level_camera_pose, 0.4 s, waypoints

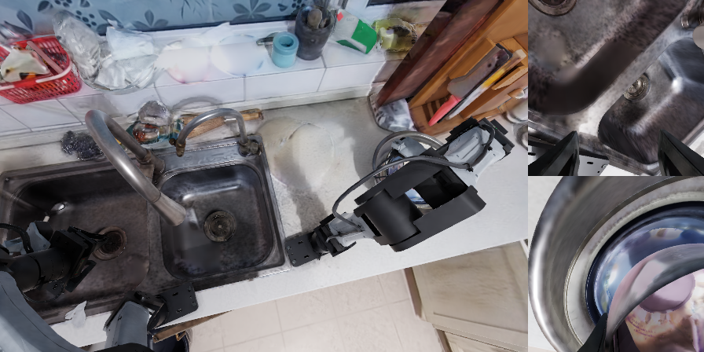R 436 615 236, 6 100 6, 80 -8 59, 6. L -321 591 46, 19 93 31, 45 -36 82, 59. Camera 907, 7 93 36, 100 -7 0
R609654309506600506580492559006 L420648262519593531545464582059

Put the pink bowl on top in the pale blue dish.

R610653309508599507580490560000 L420648262519593531545464582060
